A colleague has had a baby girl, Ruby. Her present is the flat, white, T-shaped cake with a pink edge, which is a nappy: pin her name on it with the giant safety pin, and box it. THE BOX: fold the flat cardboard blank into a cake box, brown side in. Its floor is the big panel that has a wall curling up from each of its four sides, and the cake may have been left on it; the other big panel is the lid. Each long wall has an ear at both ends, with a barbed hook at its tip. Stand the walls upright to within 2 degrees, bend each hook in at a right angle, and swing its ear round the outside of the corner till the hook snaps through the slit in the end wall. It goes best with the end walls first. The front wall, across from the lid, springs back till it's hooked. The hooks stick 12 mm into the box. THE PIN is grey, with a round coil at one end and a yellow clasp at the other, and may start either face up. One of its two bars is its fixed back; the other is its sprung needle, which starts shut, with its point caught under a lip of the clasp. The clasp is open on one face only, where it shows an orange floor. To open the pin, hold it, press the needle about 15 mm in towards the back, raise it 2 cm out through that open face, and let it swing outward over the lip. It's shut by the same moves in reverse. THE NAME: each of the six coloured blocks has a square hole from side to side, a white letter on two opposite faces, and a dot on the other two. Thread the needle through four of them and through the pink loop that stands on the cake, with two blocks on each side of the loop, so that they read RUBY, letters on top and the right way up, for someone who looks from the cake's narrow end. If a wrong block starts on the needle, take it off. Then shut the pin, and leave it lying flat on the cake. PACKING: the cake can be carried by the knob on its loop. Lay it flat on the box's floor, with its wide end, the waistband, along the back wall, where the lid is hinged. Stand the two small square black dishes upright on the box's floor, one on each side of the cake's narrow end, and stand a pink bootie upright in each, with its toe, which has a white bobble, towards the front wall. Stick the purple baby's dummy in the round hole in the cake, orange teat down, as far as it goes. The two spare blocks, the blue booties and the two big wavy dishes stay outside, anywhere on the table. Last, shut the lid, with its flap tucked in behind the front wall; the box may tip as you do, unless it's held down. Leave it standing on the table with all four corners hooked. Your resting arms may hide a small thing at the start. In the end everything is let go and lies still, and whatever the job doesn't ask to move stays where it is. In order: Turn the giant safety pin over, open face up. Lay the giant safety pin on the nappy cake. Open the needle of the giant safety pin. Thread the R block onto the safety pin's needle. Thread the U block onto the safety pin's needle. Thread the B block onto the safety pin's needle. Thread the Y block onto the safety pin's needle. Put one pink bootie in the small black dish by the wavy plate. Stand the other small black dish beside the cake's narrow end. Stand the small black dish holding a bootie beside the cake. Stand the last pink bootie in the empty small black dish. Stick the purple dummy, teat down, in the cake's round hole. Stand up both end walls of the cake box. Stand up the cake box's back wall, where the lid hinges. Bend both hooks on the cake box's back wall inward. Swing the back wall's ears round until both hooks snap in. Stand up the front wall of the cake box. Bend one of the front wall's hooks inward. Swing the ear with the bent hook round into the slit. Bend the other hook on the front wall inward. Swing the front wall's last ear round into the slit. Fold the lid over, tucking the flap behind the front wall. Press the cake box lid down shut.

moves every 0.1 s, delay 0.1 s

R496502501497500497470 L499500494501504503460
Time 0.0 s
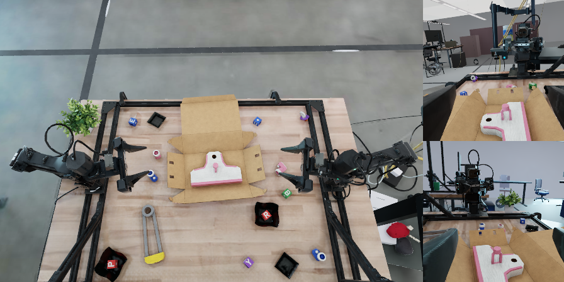C565 R555706328402493516516495599080 L448707330598492520521511403080

R492504501495501493470 L497500487503508505460
R485507503490501488481 L494502475506516511460
R480510504486501483500 L492505466508521515472
R473514506480504477500 L490513457511528519484
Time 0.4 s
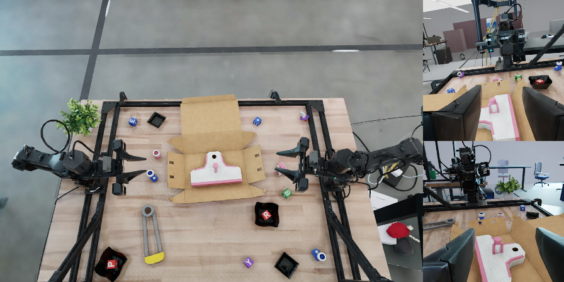C565 R551709329402506518518502598051 L446707323600502505504518402030

R468518506477505473500 L489520452513532522495
R466519508475510472500 L489533457513534524500
R466519507474512472500 L490540463513535524500
R466520507476516473500 L491549472513535524500
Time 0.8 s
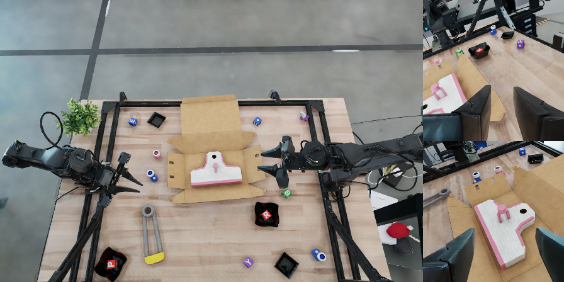C565 R538716332414548518532524592051 L442717306588534466456527414020

R466519507476518474500 L492551477513535523500
R466519506477520474500 L492552480512534523500
R467518508478523474500 L492550481512534522500
R467518507480524475500 L493544485511528520500
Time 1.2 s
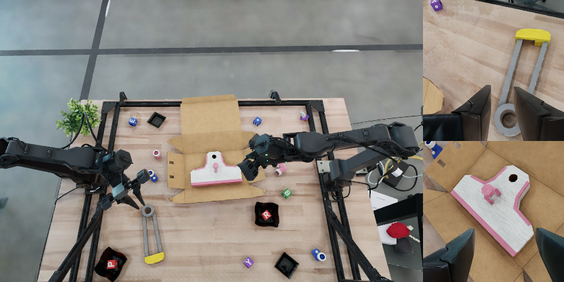C565 R525724335444581516566532568051 L439737296548565441415518451020

R467517507482525475500 L494537488509524517500
R469516506484526476500 L496524492506516511500
R470515506486526477500 L497516495504510507500
R475512505489522481500 L499508498502504503500
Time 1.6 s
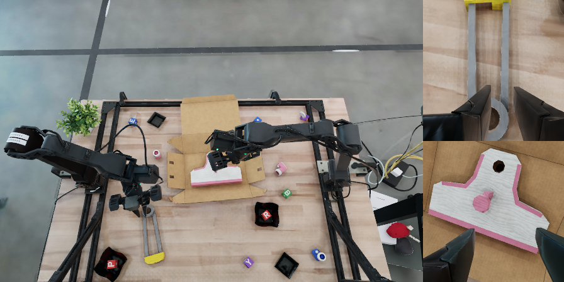C565 R511732338480597509593516533051 L437750292514579440402502479020

R480510504491518484500 L499503499
R487507502494512490500
R493505501496508494500
R497502501498503497500
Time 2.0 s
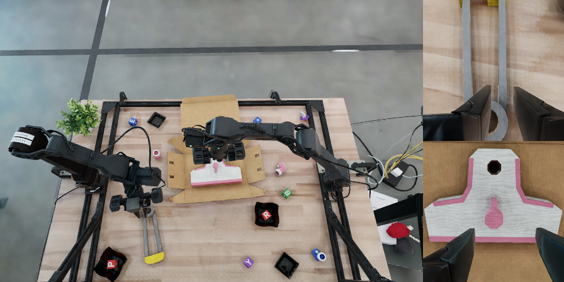C565 R504736340500600501600500510051 L437752291512579440402501482020

hold
hold
hold
hold
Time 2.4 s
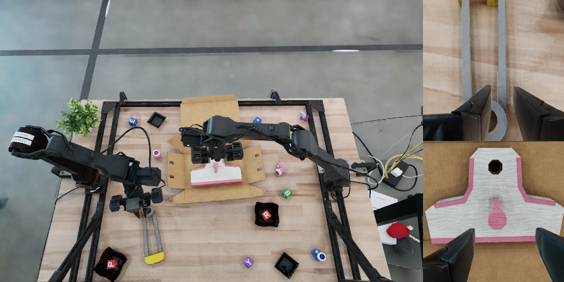C565 R504736340502600500600498508051 L436752291511579440402500482020

R498508499 L500506495
R496516498500500501500 L500513490500501500500
R497521500 L501516487
R499521500 L502516487
R500517500 L502515489
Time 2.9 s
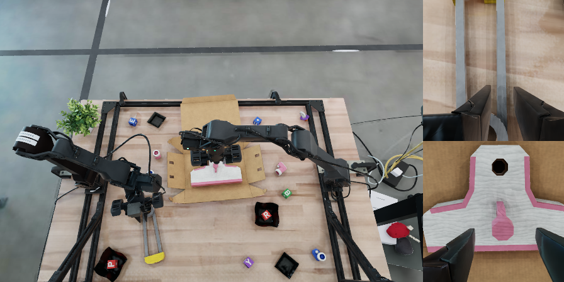C565 R503742339501600500600499509051 L437757288511580440402501483020

R500515500 L501514490
R500509500500500501460 L501508495500500501480
R500504500500500500460 L500503498500501500480
R500500500500500500471 L501500500500500500491
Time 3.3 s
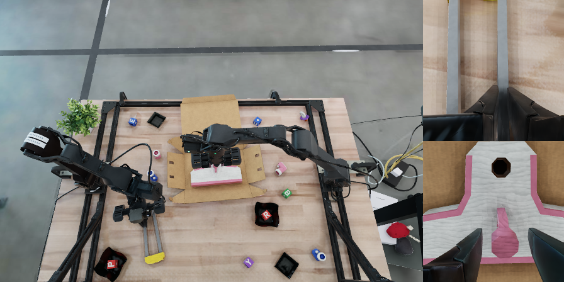C565 R503747339501600500600499509029 L437761284511580440402500482009

R500499500500500500490 L500501500500500500492
R501500500500500500490 L500501500500500500492
R501500500500500500490
hold
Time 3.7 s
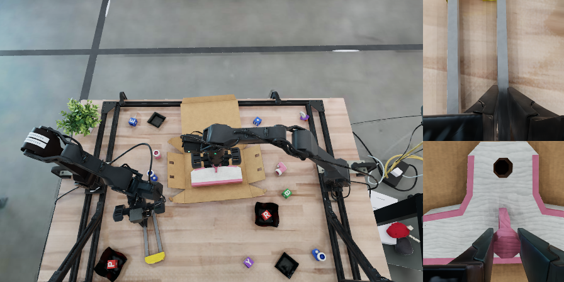C565 R503747339501600500600499509020 L437761284511579440402500483009

hold
hold
R500492500 L499492500
R500485500 L500484500
R499475501500495501490 L507478500498490498492
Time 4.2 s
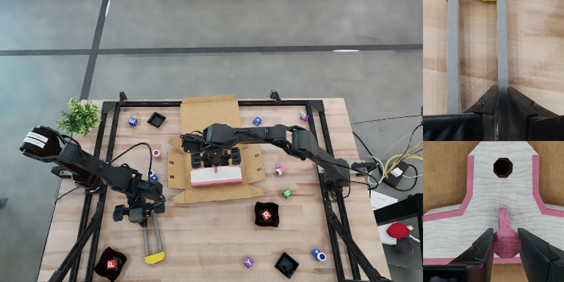C565 R503746339501600500600499509020 L437759285511580440402500483009

R501470501501490500490 L514476501497481496492
R500475502501478500490 L528478503495470494492
R500484502501468500490 L538481504494464492492
R499493502501459500490 L543483505494460491492
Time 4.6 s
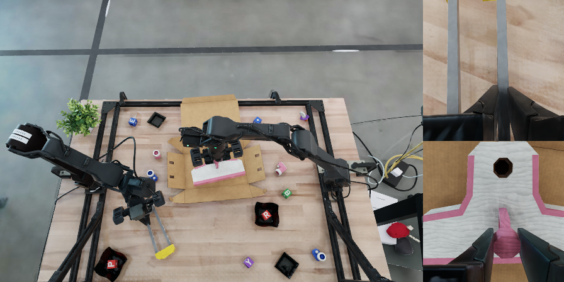C565 R503736340501600500596499529020 L445751285532576444411504455009

R499497503501455500490 L544485505494459492492
R499499504502453500490 L544486506493459492492
R499500504502453501490 L544487506493459491492
R499499504502453501490 L544486506494459491492
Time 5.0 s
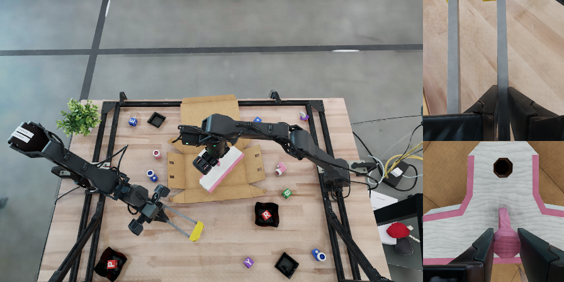C565 R503735341501600500561499579020 L462746288567567467450507414009

R499499503501453500490 L543487506494460491492
R499498503501453500490 L536489506494466493492
R500500503501453500490 L529491505495473494492
R500500503502453500490 L519493503497482496492
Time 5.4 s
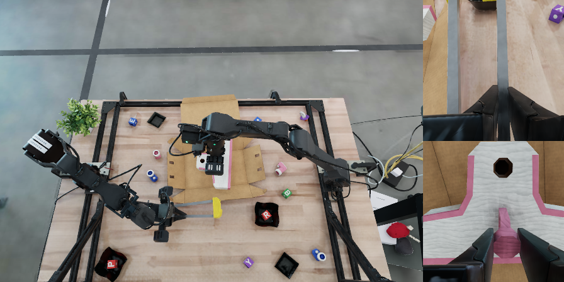C565 R503735342501600500499500600020 L478742290582557502500504400009

R499500504502453500490 L512496502498488497492
R498499503502453501490 L506498501499494499492
R499499503502453500490 L502499500
R500500504502453500490
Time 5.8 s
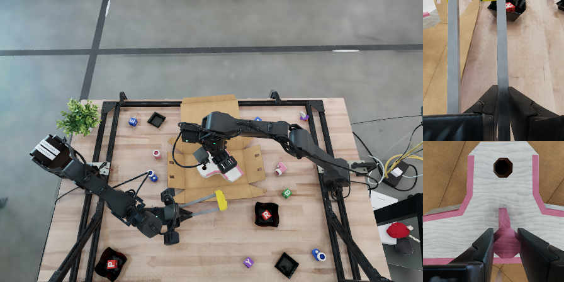C565 R503735342501600500438501579020 L482740291582555513515502401009

R499499503501453500490
R500501504501455499490
R499500503502456500490
R499506502501464500490
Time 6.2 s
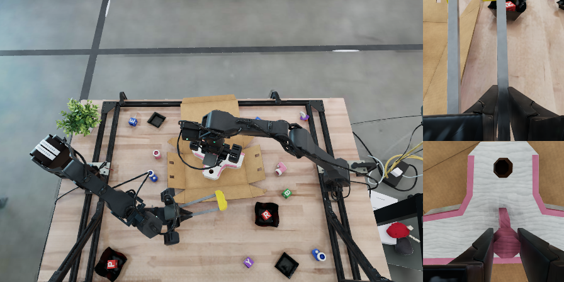C565 R503735344501600500403501526020 L482740291582556513515502401009

R499512502501470500490
R499514502500484501490
R499516501500494501490
R499509501
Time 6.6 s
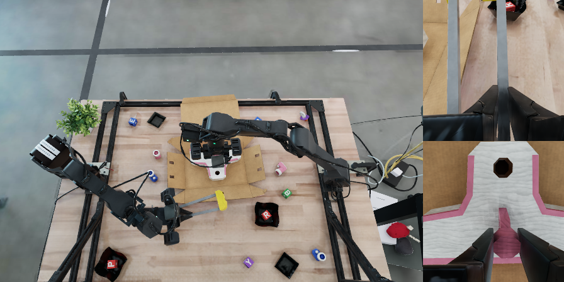C565 R504740345502600500400501491020 L482740291582555513515502401009

R499502500
hold
hold
hold
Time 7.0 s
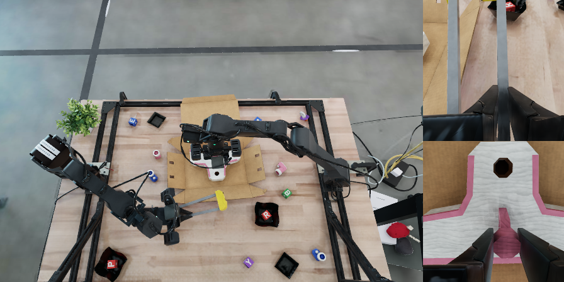C565 R504742345501600500400501491020 L482740291582555513515502401009

hold
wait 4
R499505499
R499511498
R500513498
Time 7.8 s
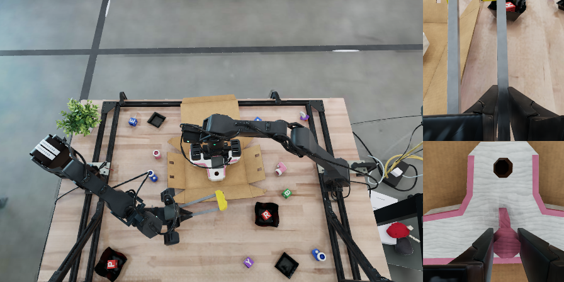C565 R503742345501600500400501491020 L482740291582555513515501401009

R500512499
R500509500
R500508500
R501505500500500500514
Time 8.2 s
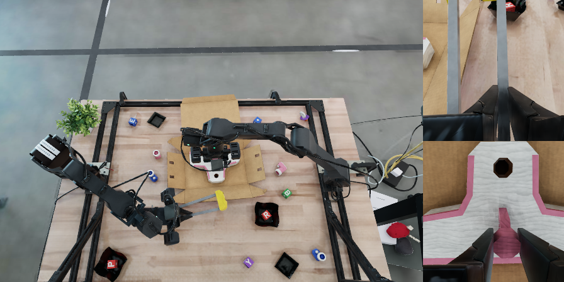C565 R503746344500600500400500491020 L482740291582555513515501401009

R500503500500500501513
R501502500500500500510
hold
hold
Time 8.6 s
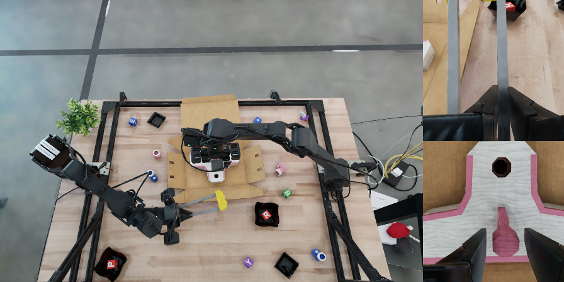C565 R503747344499600500400499491032 L482740291582555513515502401009

hold
hold
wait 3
R500492499
R500484500
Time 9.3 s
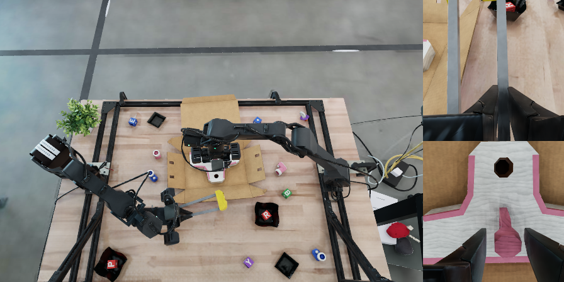C565 R503747344500600500400500491032 L482740291582555513515502401009

R501477495501499507500
R503472489503498514500
R506476476505497523514
R510480465505496529514
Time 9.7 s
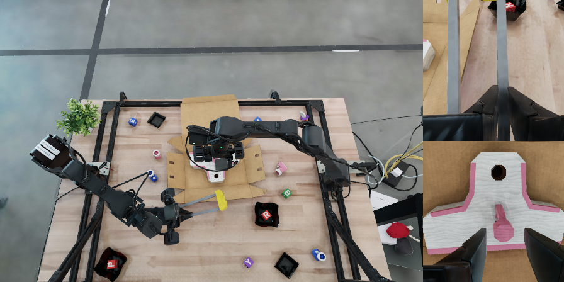C565 R504738341487599502401488489034 L482740291582555513515502401009

R514487458503496531509
R513487458501497532500
R514489458498497531500
R515488458495497531500
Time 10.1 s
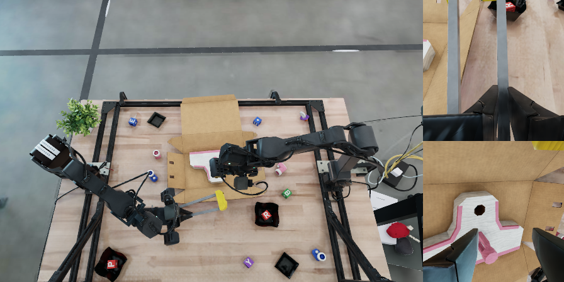C565 R509732325447585504416448483045 L482740291582555513515502401009

R515488457492496531500
R515488456491496531500
R514488461490496527500
R514489464489496524500
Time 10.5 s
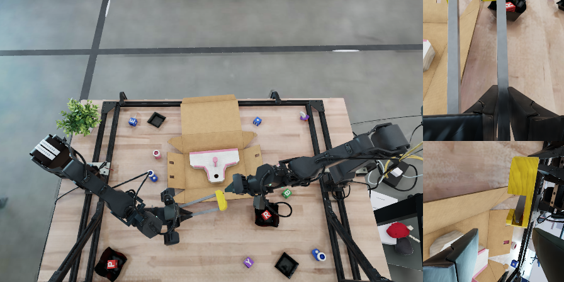C565 R515728307417555493446417487045 L482740291582555513515502401009

R510492475491497517500
R507495483494498512500
R502497494497500506500
R501500498
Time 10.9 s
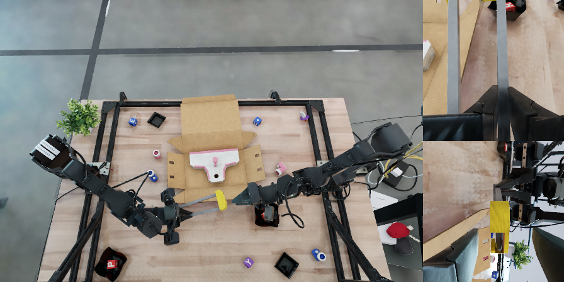C565 R518725298407534485466406494045 L482740291582555513515502401009

hold
hold
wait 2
R491504500
R482508500
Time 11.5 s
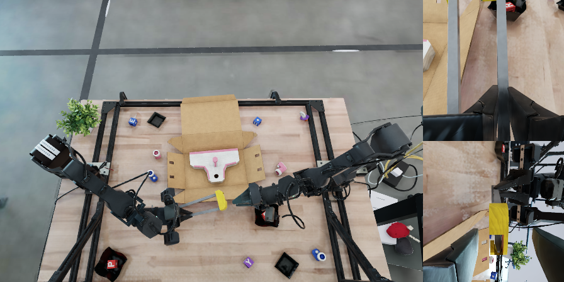C565 R518726298407534485467406495045 L482740291582555513515502401009

R479508499
R480506498
R483506498
R484505498
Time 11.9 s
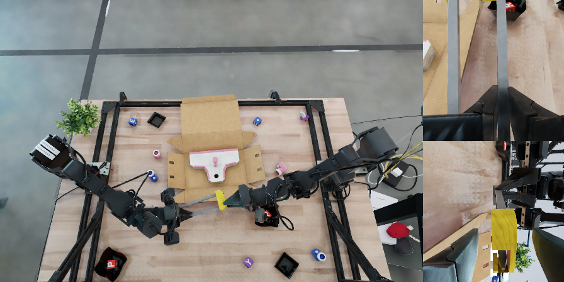C565 R510729297407534485467406495045 L482740291582555513515502401009

R491503498501500500464
R497501499500500500464
R499499500500500501475
R500501500500500500489
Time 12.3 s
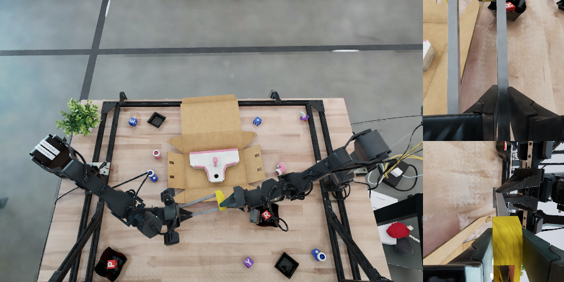C565 R507730297407534485467406495021 L482740291582555513515502401009

R500500500500500500489
R500500500500500500489
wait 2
L500500500500501500522
L500500501500500500522
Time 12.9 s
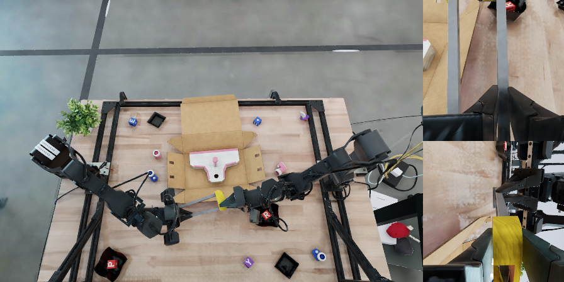C565 R507730297407534485467406495021 L482740291582555513515502401010

L494496499500500500517
L488493498
R499500500497501500490 L482489497
R500500500493502499490 L479488497
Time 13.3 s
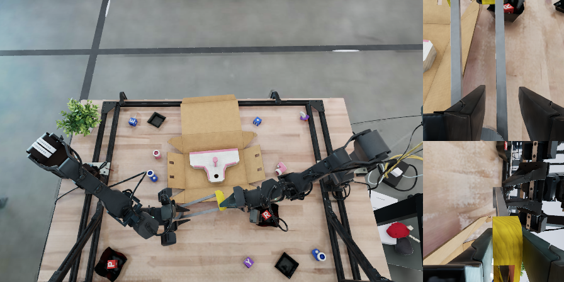C565 R507730297407534485467406495021 L479738290582555513514502401029

R500501500485505498490 L481489498499499501500
R501501500478507497490 L485492499
R501503500469510495490 L492495500
R501503498463511494490 L497499500
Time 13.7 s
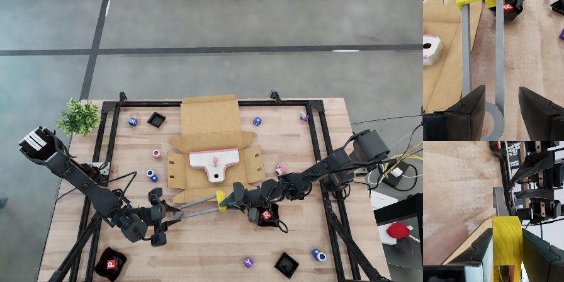C565 R507731297407533485464409520021 L473734289582556513515501401029

R501503498457514493490
R502503497454515492490
R502503497452515492490
R501502497452515492490
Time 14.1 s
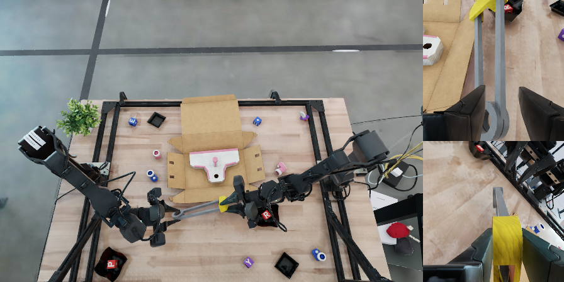C565 R507731296407533485467441574021 L472733289582556513515501401029

R501502497452515492490
R501501495452515492490
R501500496453515492490
R501499496452515492490
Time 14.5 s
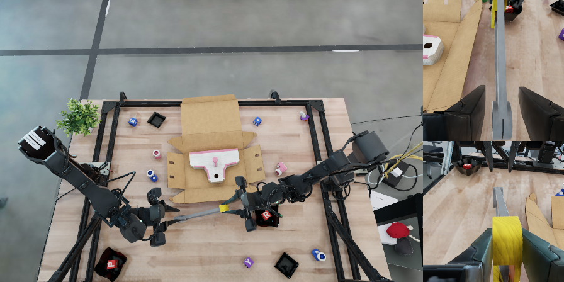C565 R508732294407533485485504599021 L472734289582556513515501401029

R500498496452516492490
R499497496452516492490
R499496496452515492490
R499496498452515493490
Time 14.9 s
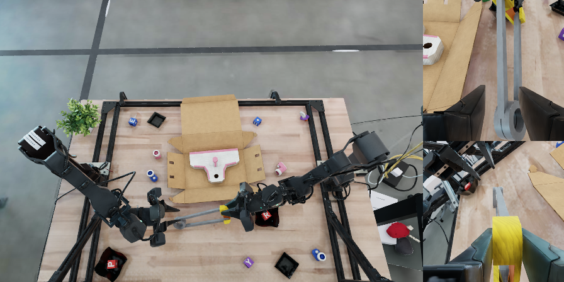C565 R508731293407534486512564576021 L472734289582556513515501401029

R499495499457514493490
R499496499462513494490
R499496499471510495490
R499498500477507496490
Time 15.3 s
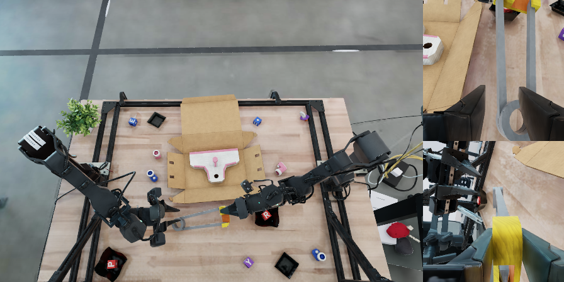C565 R507730293407534486530592525021 L472734289582556513515501401029

R499497500485504498490
R500499500491503499490
R500499500496502500490
hold
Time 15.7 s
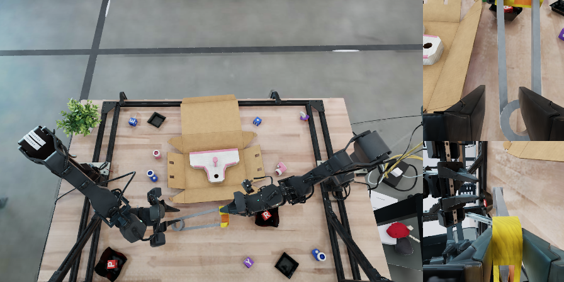C565 R507729293407534485534594506021 L472734289582556513515501401029

hold
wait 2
L507505500
L515509499
L519511501500499499500
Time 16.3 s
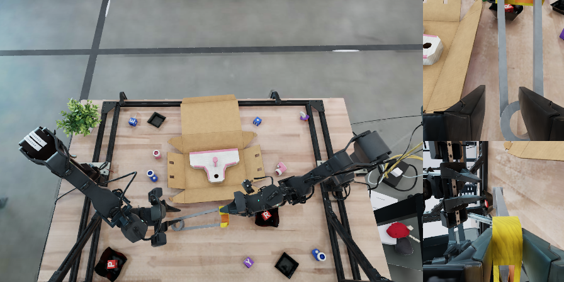C565 R507729293407534486534594505021 L474735290582556513515501401029

L518511501
L517510502
L515509502
L508505502500500500471
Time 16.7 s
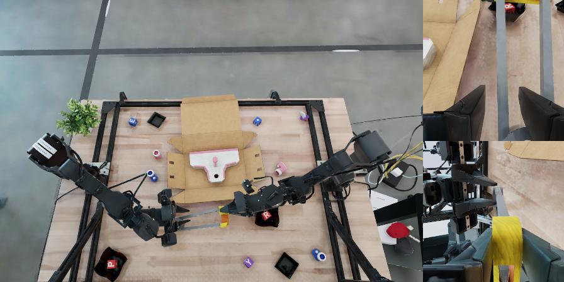C565 R507729293407534486534594505021 L481739290582555514516501401029

L503502500499500500471
L501500499500500500483
L500500500500500500492
L500500500500500500492
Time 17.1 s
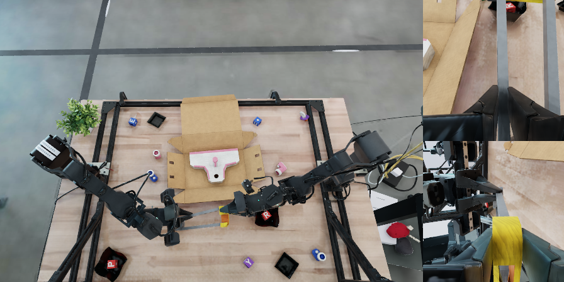C565 R507729293407534486534594505021 L482740291582555514516501401009

L500500500500500500492
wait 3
R500501500500500500516
R500500500500500500516
R507498501500500500513
R515496503
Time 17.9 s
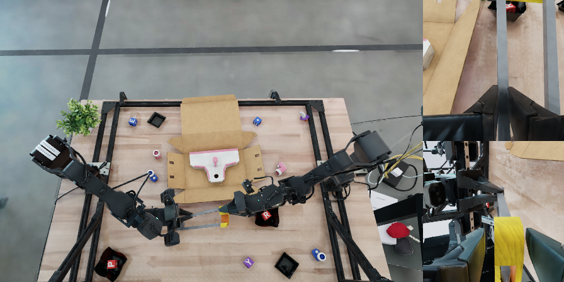C565 R507729293407533486533594505035 L482740290582555514516501401009

R521494508505498498500
R524491513510496496500
R514489530523492493492 L500499507499500501492
R503488544532489491492 L500498515498500502492
